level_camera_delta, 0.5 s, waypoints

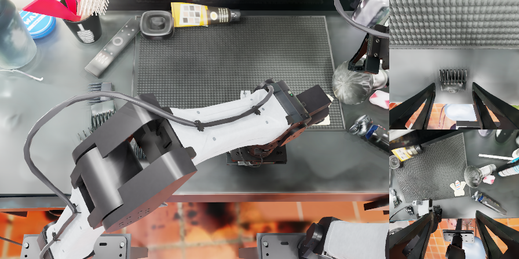R 297 469 276, -17 95 27, 97 21 -13, 80. L 120 681 191, -3 100 1, 100 3 2, 68. Camera 701, 0 94 34, 100 -1 0

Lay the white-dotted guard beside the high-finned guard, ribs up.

R478522519538466501501 L508468506500500500499
